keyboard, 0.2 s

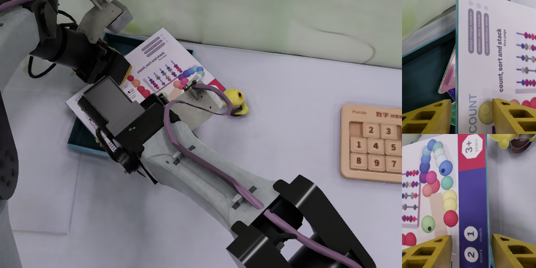R -46 766 313, 19 81 55, 63 33 -70, 33. L -142 773 420, 61 78 14, 63 -36 -68, 34. Camera 817, 0 94 35, 100 0 0

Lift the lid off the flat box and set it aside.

L> w1 x1
